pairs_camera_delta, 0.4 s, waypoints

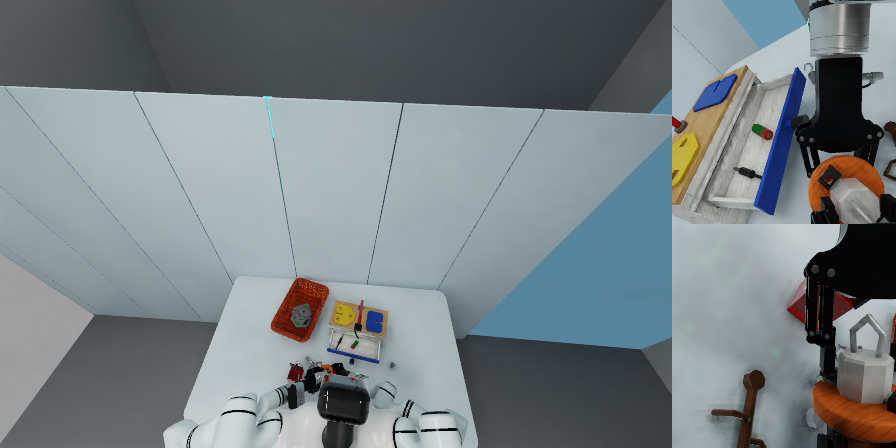R -13 646 1153, -56 21 80, -9 -98 20, 30. L -63 643 1107, 69 7 72, 8 98 -17, 47. Camera 1340, 2 -68 -73

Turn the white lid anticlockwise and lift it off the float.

R: position x=+0 y=+0 z=+0 rotation rx=+0.0 ry=+0.0 rz=-0.1 grip=-29 | L: position x=+3 y=+0 z=+3 grip=-47
